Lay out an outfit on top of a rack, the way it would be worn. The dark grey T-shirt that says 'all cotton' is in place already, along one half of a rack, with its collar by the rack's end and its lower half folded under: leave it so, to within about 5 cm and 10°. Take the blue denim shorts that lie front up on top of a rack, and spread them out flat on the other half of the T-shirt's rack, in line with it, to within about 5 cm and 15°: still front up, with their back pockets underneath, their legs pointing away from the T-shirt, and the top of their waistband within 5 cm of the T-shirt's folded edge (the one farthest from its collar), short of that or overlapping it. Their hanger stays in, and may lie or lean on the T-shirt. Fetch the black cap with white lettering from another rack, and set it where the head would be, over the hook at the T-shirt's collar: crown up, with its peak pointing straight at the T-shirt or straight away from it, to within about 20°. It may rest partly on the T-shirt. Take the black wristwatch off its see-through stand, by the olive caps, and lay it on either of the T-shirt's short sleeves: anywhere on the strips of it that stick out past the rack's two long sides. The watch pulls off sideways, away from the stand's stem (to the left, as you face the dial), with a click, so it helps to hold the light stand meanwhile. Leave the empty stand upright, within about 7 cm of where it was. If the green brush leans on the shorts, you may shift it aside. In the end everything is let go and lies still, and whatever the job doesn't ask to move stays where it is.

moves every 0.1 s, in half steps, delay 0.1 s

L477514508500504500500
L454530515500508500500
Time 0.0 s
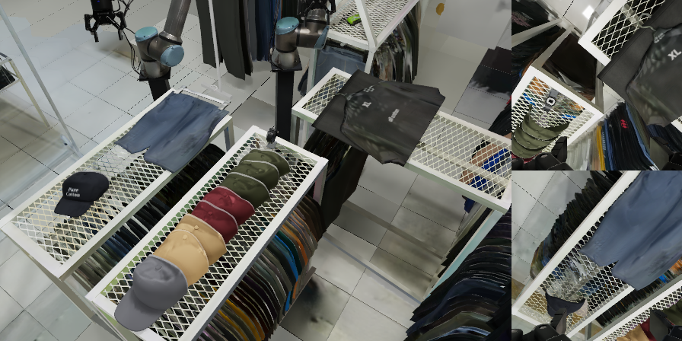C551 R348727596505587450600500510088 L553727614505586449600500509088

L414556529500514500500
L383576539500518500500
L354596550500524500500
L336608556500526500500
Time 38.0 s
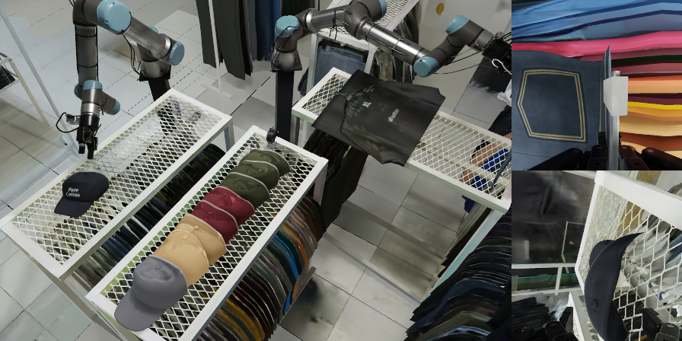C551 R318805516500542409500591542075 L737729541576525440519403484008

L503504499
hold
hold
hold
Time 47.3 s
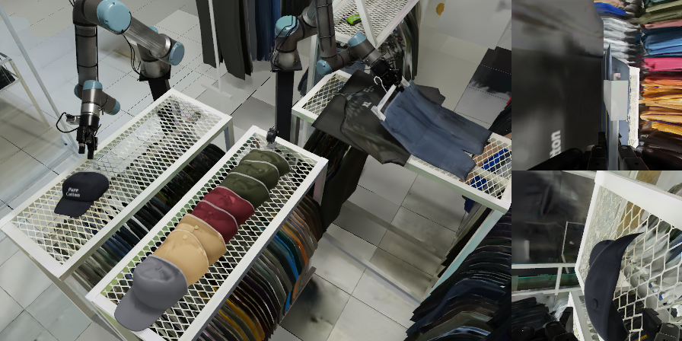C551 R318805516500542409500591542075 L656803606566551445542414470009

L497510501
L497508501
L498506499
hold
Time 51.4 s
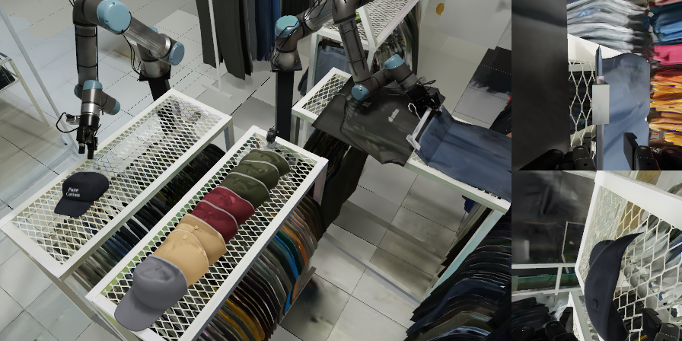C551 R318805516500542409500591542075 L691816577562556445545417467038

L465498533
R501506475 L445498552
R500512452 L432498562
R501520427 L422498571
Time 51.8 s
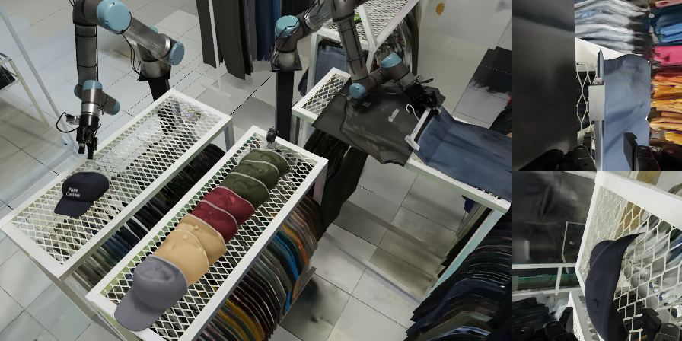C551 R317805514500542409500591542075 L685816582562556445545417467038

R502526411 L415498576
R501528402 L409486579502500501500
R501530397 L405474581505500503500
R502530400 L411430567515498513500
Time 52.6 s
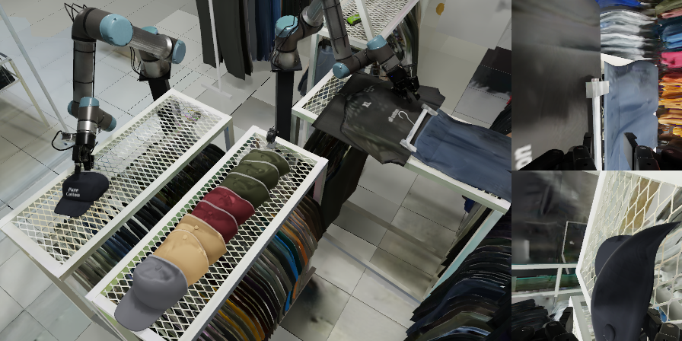C551 R317811493500542409500591542071 L664800594556570455557429459038

R502508485 L355400431533450563515
R502506492500498500460 L335428405531436566525
R502504497500498500460 L323446387530428568525
R500502500500500500460 L318456379530422568523
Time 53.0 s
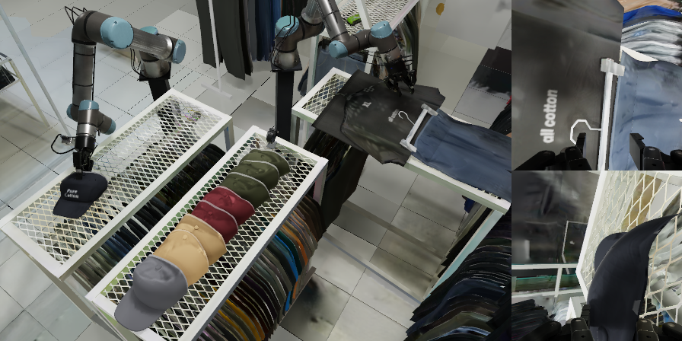C551 R318811492500542409500591542039 L649791585543586474579450465052

R501502503501500498462 L316462374530420568520
R501502503501500498463 L316468374531420566521
R501502503501500498463 L319472373529422565519
L341476391527432557515
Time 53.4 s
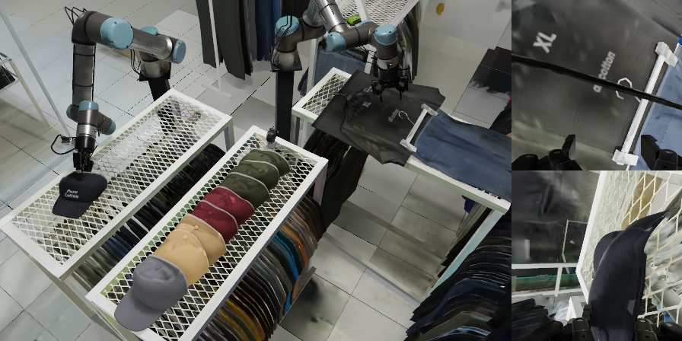C551 R318811492501542409500591542038 L625786568518598498598482494077

L363482405522442550514
L404488434517460535506
R497496501 L439494458510474522505
R497496501 L467500477506486513500
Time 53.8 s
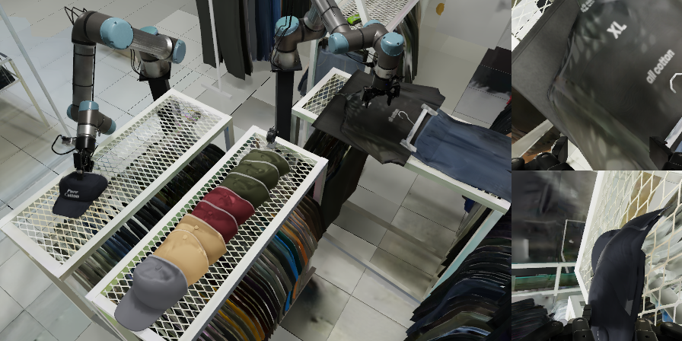C551 R318812492501542409500591542038 L612784559502600507599497511087

R497496501 L484502488503492506500
R498496499 L491504495
R498496499 L495506497
L498506499
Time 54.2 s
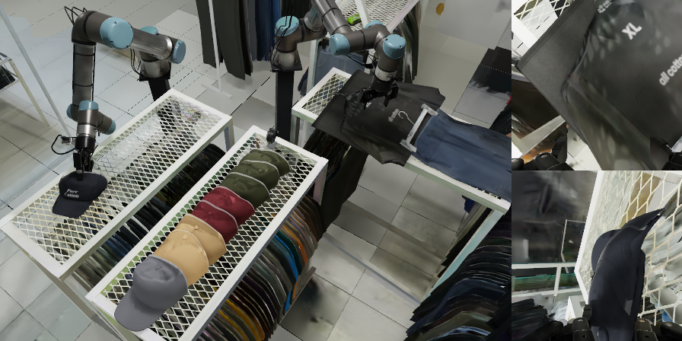C551 R318812492501542409501591542037 L610783558499600508599500515087

L500504500
hold
hold
hold
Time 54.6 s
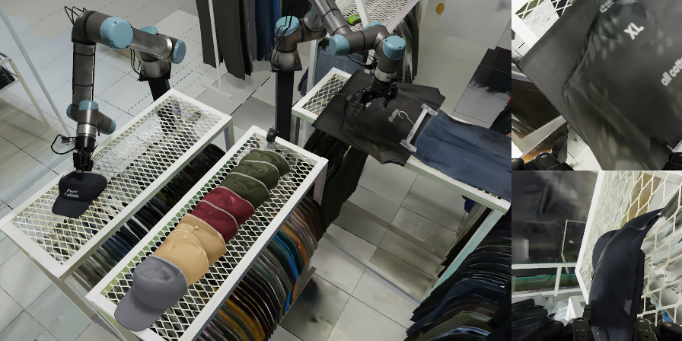C551 R318811492501542409500591542036 L610784558499600508599500514087

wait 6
R501478487
R502452473
R500424456
R502402444
R506376453499498502468
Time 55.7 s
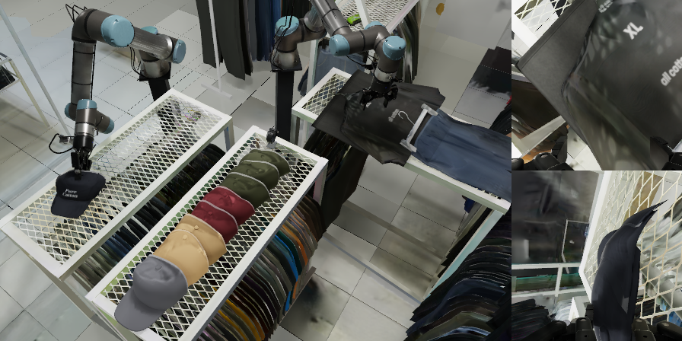C551 R317805488501542409500591542028 L610784558499600508599500515087

R512358468499498502473
R523338504497496501478
R532322537497494501481
R560330572496490500482
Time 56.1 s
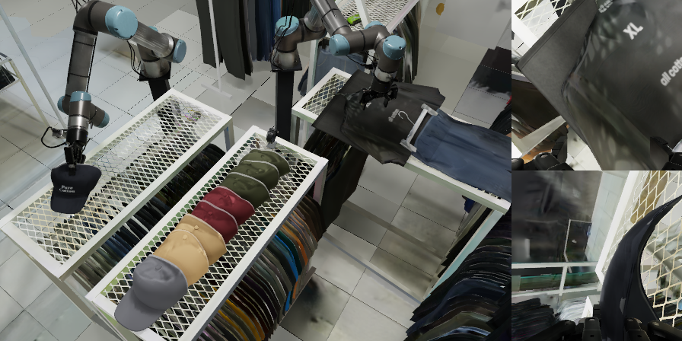C551 R319788486501542409500591542018 L610784558499600508599500515087

R586346595497488501482
R620384613497484501490
R648418624498480499490
R671448628498478499490
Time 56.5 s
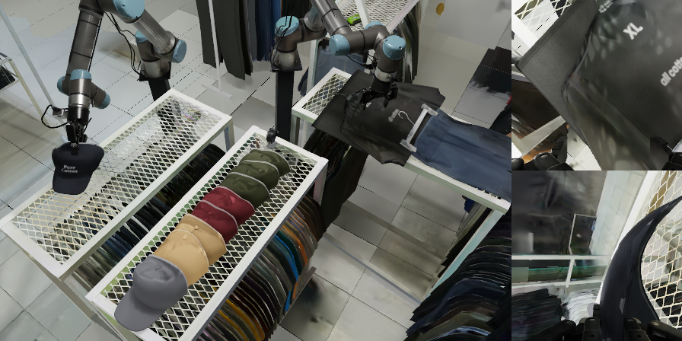C551 R332770499507541409497591541018 L610784558499600508599500515087

R683468631500476500490
R691478630500476500490
R695484630500476500490
R695486630500476500490
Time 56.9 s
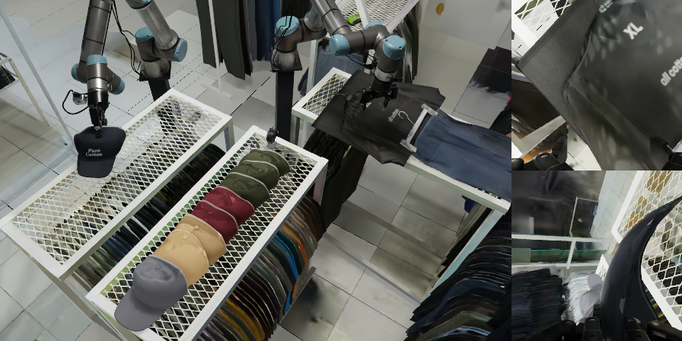C551 R354767514516541410493591541018 L610784558499600508599500515087

R695488630498476499490
R694488632497476501490
R694488632497476501490
R694488632499476502490
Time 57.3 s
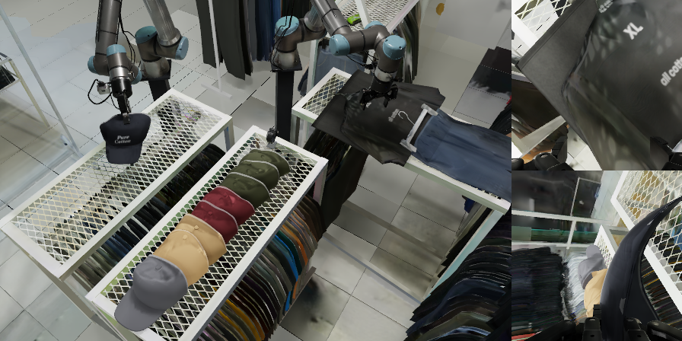C551 R375766528524541412490591539018 L610784558499600508599500515087

R694488632500476500490
R695490630500476500490
R695490630500476500490
R696492629500476500490
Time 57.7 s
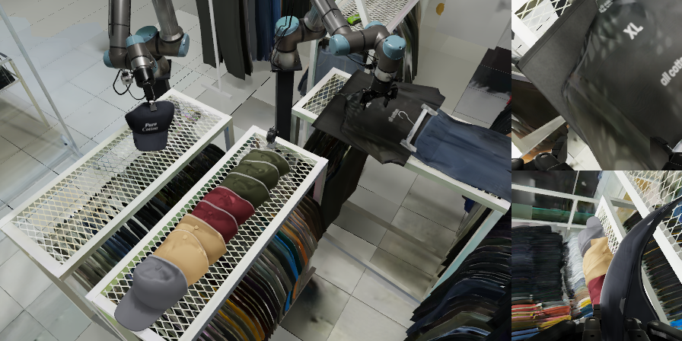C551 R398765543533541415485591538018 L610784558499600508599500515087

R697494627500476500490
R698494625498476499490
R699496623498476499490
R700498622498476499490
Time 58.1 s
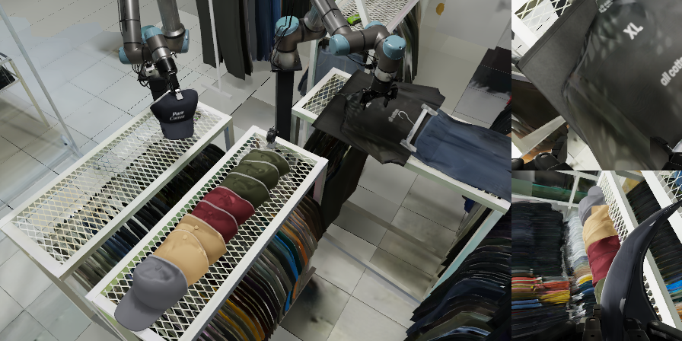C551 R422765558541541418482591537018 L610784558499600508599500515087

R700498622500474500490
R701500620500474500490
R702502618500474500490
R704504615500474500490
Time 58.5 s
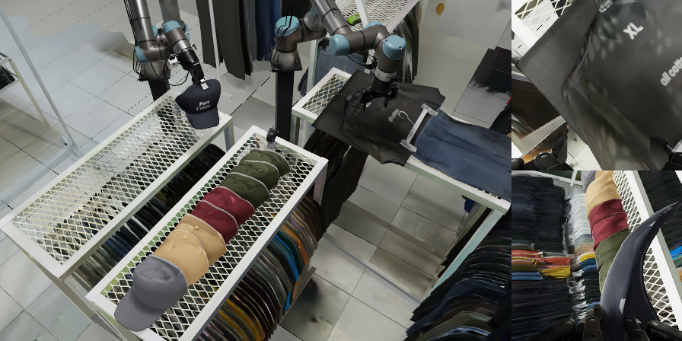C551 R446764572549541423478591534018 L610784558499600508599500515087

R705506613500474500490
R707508614500474500490
R708508612500474500490
R708510612500474500490
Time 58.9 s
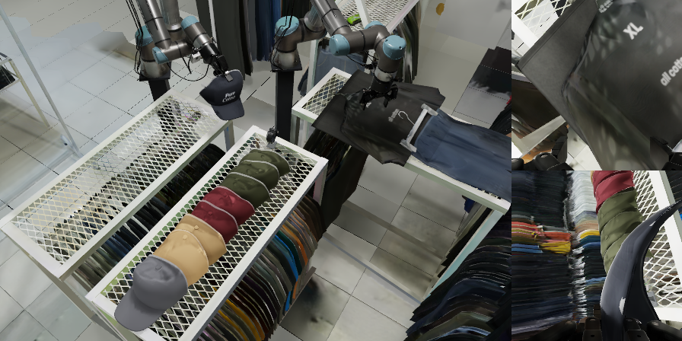C551 R471765586557541429474591532018 L610784558499600508599500515087

R708510612500474500490
R708512612500474500490
R708512612500474500490
R709512610500474500490
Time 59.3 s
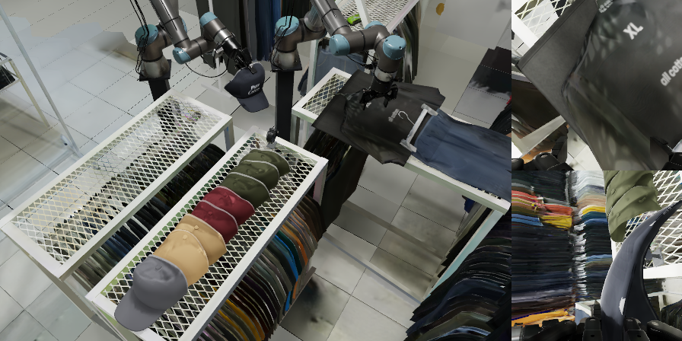C551 R499766600565541436470591528018 L610784558499600508599500515087

R709514610501474498490
R711516607501474498490
R712518605501474498490
R712522601500474500490
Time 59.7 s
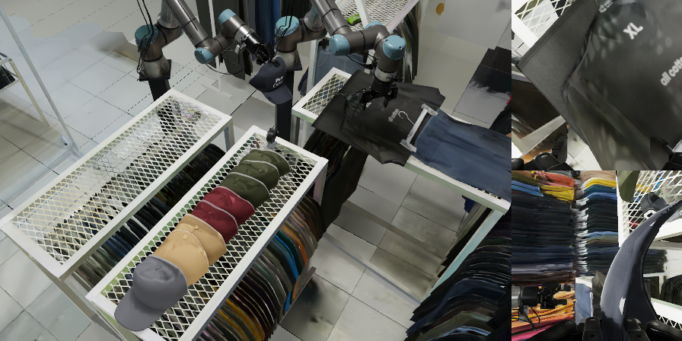C551 R521768611571541443468591526018 L610784558499600508599500515087

R714524597498474499490
R715530591498474499490
R715534587498474499490
R716538582499474497490
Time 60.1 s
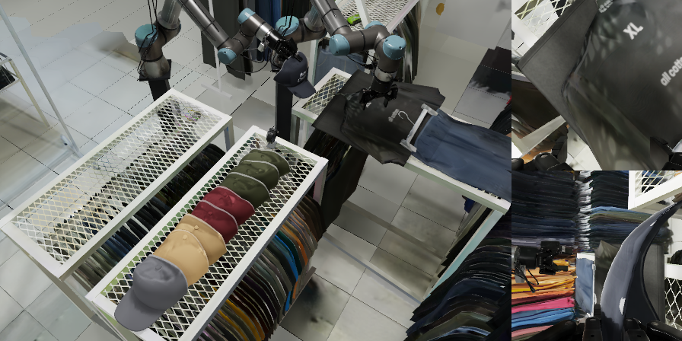C551 R546770622577540451466592522018 L610784558499600508599500515087

R718540579499474497490
R711550575499474497490
R703560573499476497490
R673582565500482500490
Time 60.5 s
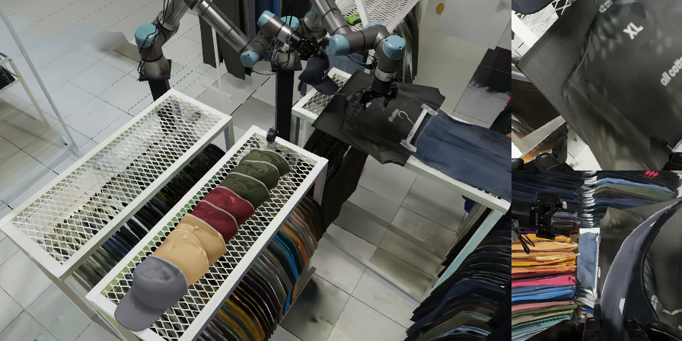C551 R572775631582539459465592518017 L610784558499600508599500515087

R645600558500486500490
R611606548500492500490
R588606539
R559580527
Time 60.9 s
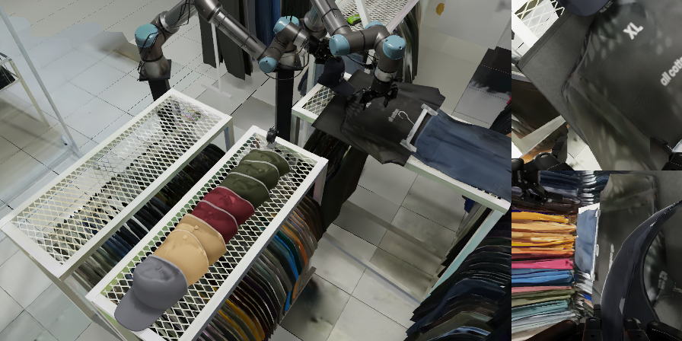C551 R589786637584539463464592516017 L610784558499600508599500515087

R536554518
R519532511
R510516506
R505510503
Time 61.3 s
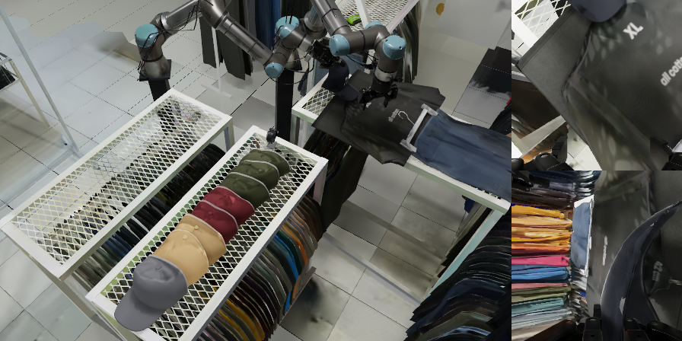C551 R593792639585539463464592515017 L610784558499600508599500515087

R503506502
R501504503
hold
hold
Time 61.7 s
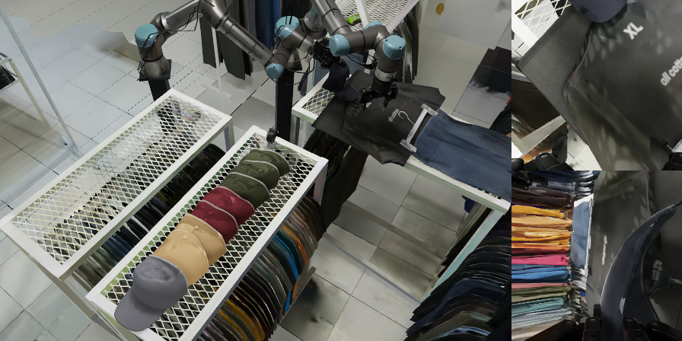C551 R593793640585539464464592515017 L610784558499600508599500515087

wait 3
R499512497
R500522496
R494534499501500503514
R487544502
R478548506501500505519
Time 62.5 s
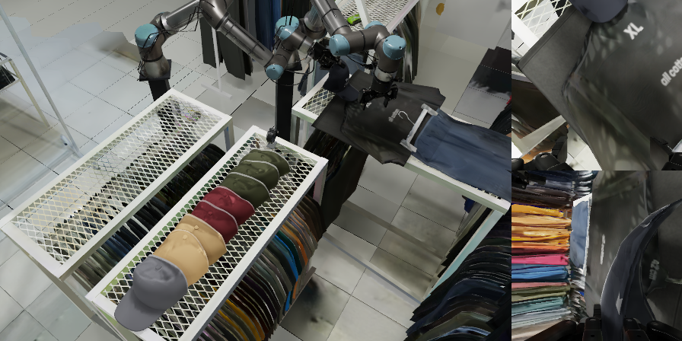C551 R593796640585539464464592516018 L610784558499600508599500515087

R469552510503500506519
R464554511504500509529
R463546513504500509516
R460542514504500509524
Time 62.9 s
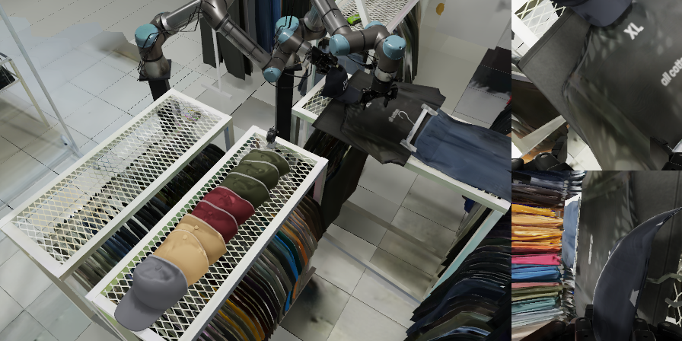C551 R589803641583543464461590517036 L610784558499600508599500515087

R460536514504500509522
R459536516504500509526
R455534518504500509521
R436518528505492512516
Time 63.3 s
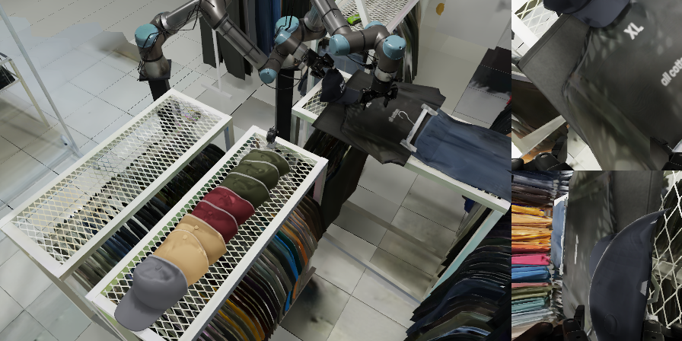C551 R583810644581548466456588519060 L610784558499600508599500515087

R416502537505486515510
R398486545506480517506
R383476548507476520500
R365460531501474519500
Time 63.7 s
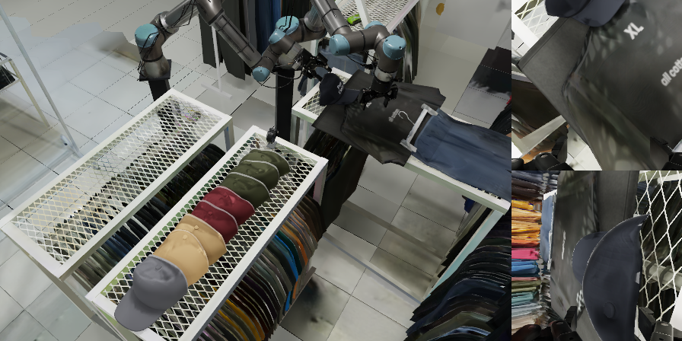C551 R574810648580553472450584518068 L610784558499600508599500515087

R349448510496472519500
R334434476486472517500
R325424448478474515500
R321430414465470517500 L471506495509490505500
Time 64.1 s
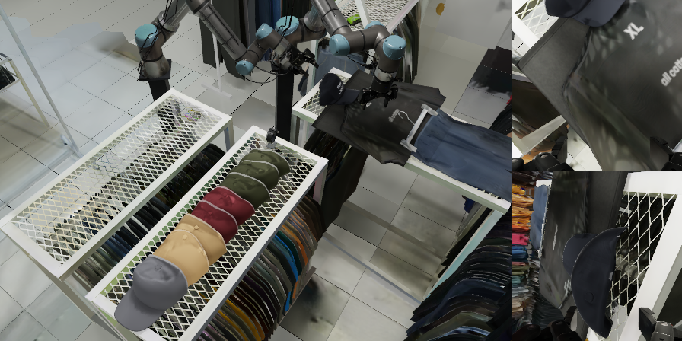C551 R556805649578559479441580509068 L610784558499600508599500515087

R324438390456468516500 L440512491516480512500
R330460366445462519493 L394518483529464521500
R339478347439458522493 L356524477539450529500
R345492335433454524488 L328528475547440534500
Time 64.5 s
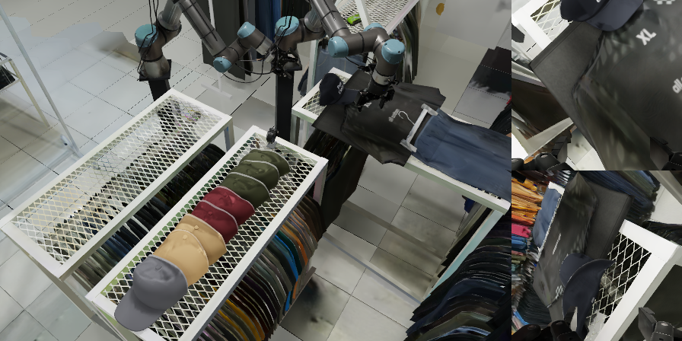C551 R535799635576561479435575486068 L602786556492598516597504524087

R349500328431452525488 L311530472552434539500
R353504326431452525487 L302530472553430540500
R354506324431452525490 L298530470555430541500
R354506324428452525488 L297528469557428542500
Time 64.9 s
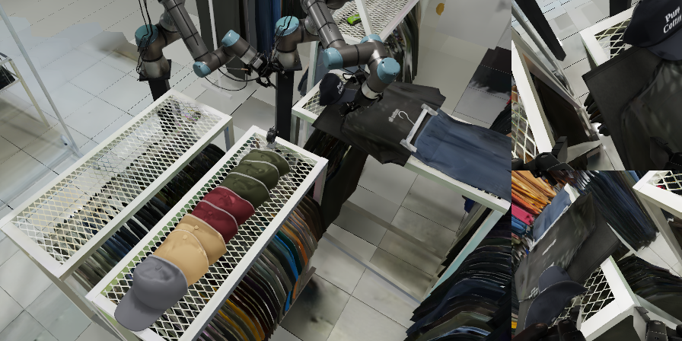C551 R517800615574563476434559453056 L579790553470590530585511552087

R354506324428452525491 L298528467557428542500
R353508321428450525488 L298528467557428542500
R353508321428450525491 L296528466557428542500
R379524325433454524490 L305536471551436536500
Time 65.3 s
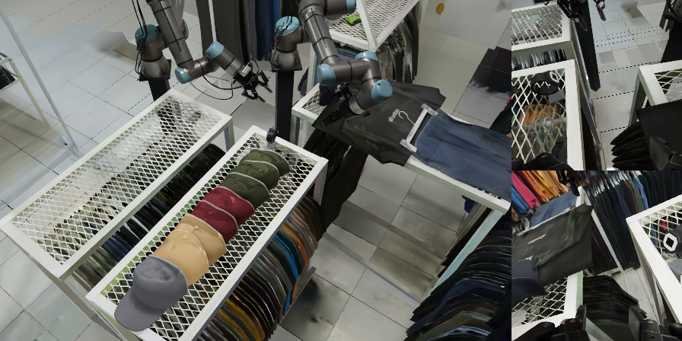C551 R500801594572563473442534426047 L555793549445575537563509577087

R405540328439458522493 L311544477546444533500
R447562343451468518494 L328554487533460523500
R482576358462474515500 L343562496522474515500
R507578379471482511500 L366562504513486510500
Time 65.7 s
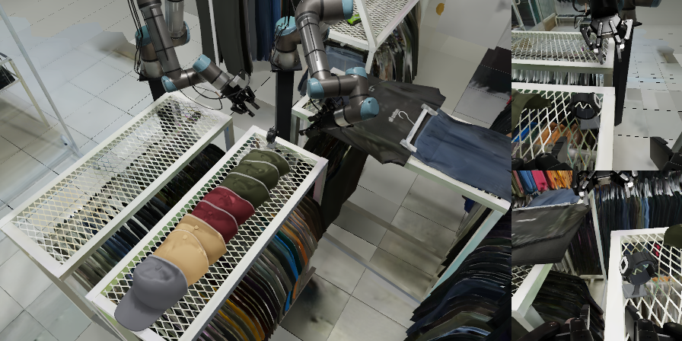C551 R490807574572563469454510412040 L533799547428560535544501590087

R520578396477486508500 L385558508507492504500
R519558426485490505500 L420538507
R513538450492494502500 L449524505
R508520470495496501500 L470510504
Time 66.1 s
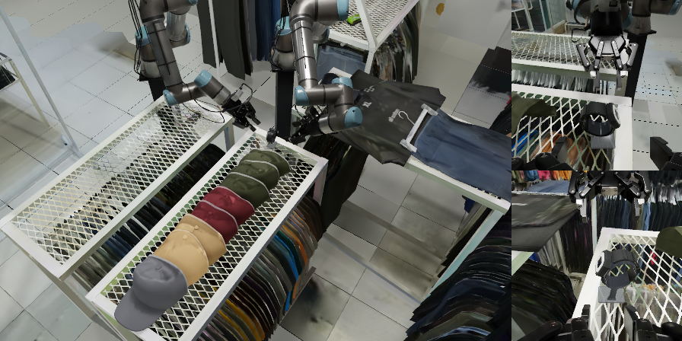C551 R492815563571562468459501409040 L521806548426558534542499591087

R503508483 L486502501
R502502489 L493498500
R500500493 L498496499
R499498495 L503494499
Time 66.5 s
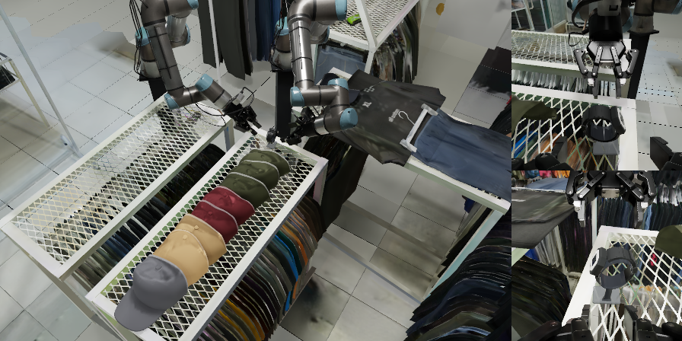C551 R492817562572562468459500409040 L518807548426558534541499591087

R499498497 L505496499
L505496499
L505498499
L505500499
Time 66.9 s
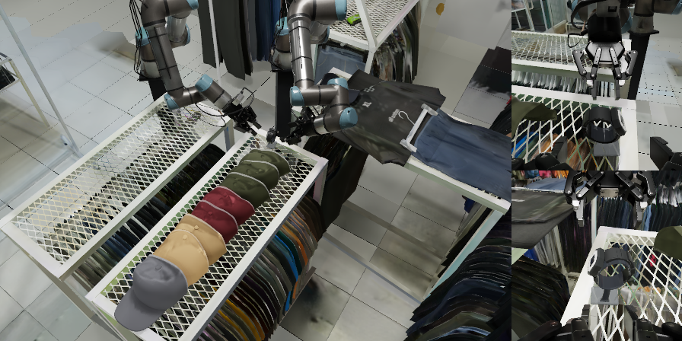C551 R492817561572562468459500409040 L518806548426558534541499591087

L504502500
hold
hold
hold
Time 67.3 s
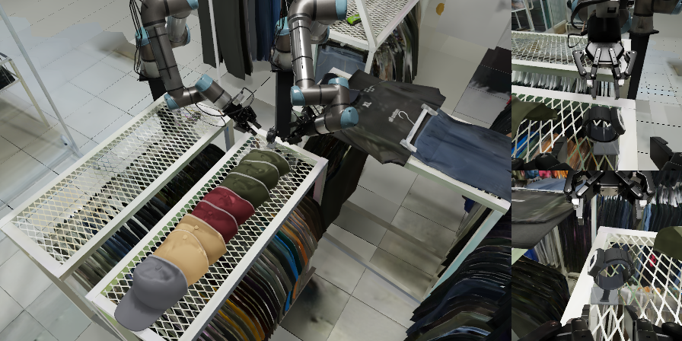C551 R492817561572562468459500409040 L519806548426558534541500591087

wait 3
R510506494 L485512505
R522514490500502500500 L472518512500502500500
R532524484 L461526517
R538534482500504500500 L452528519499504502500
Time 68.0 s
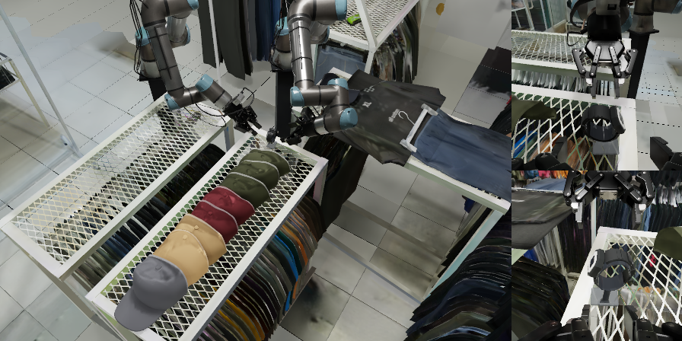C551 R494817561571562468459500409040 L517808549426558534542499591087

R541538480 L450528520
R543540481500504500500 L447528520
R544540479 L447528520499504502500
R544540479500504500500 L446528522
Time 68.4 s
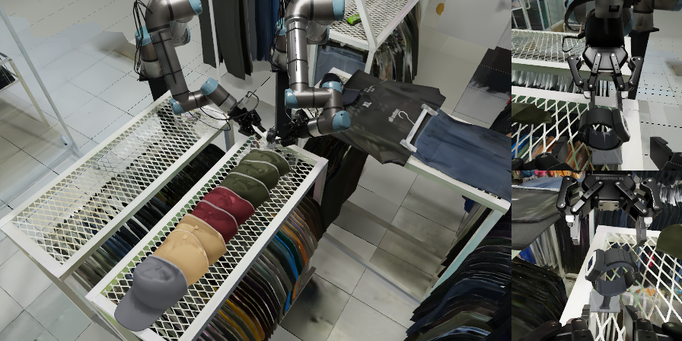C551 R499821558571562467458500409040 L511813551426558535543499590087

R541538480 L450526520
R538536482500504500500 L452524519499504502500
R529528486 L463516513
R522522490 L472510509
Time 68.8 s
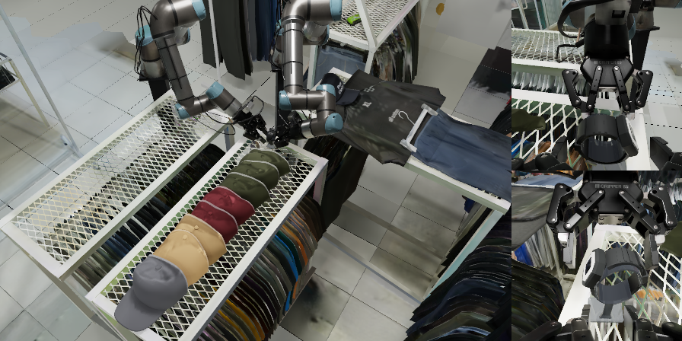C551 R504825556570562465456500410040 L505817554427557537544499590087

R516516493500502500461 L481504505498502499460
R510512494500502500461 L486502504498502499460
R506510497500500500461 L492498502498500499460
R503508499 L495496501
